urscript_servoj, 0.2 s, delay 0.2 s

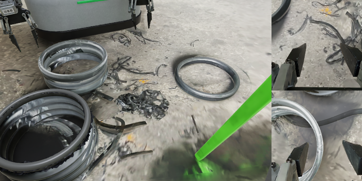R joints -104 43 28 121 65 -41 28, 257 -306 175, 37 6 -93, 3 -100 -5, 56. L joints 79 -55 7 -123 -70 42 -59, 278 122 181, 39 -9 -92, -12 -99 4, 56. Camera 946 -231 530, -65 32 -68, 43 90 2
servoj([-1.8190, 0.7448, 0.4825, 2.1094, 1.1366, -0.7188, 0.4941]) # right
rq_move(113) # right
servoj([1.3713, -0.9532, 0.1264, -2.1438, -1.2154, 0.7411, -1.0371]) # left
rq_move(115) # left

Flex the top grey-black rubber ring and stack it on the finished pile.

servoj([-1.4279, 0.5989, 0.1098, 2.0219, 1.7231, -0.7265, 0.9562]) # right
rq_move(115) # right
servoj([0.6529, -1.2029, 0.7648, -1.7858, -2.0005, 0.4103, -1.5314]) # left
rq_move(116) # left
